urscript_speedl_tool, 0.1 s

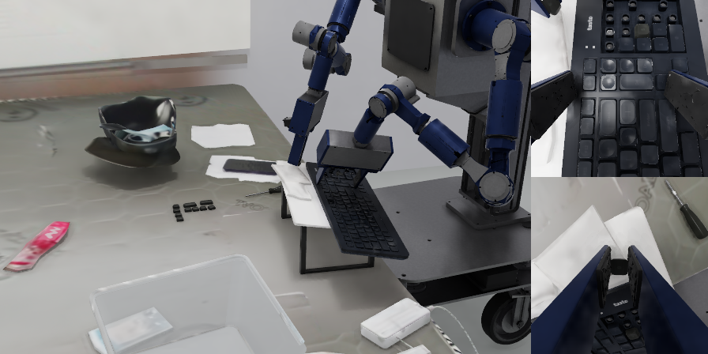R 74 741 1744, -25 97 -2, 30 10 95, 15. L 174 756 1650, -21 81 55, 98 17 13, 86. Camera 914, 0 41 91, 100 0 0

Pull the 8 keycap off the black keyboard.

speedl(in_tool([0.018, 0.017, 0.002, -0.04, -0.03, 0.47]), a=5) # right
rq_move(255) # right
speedl(in_tool([0.000, 0.000, 0.000, 0.00, 0.00, 0.00]), a=5) # left
rq_move(0) # left
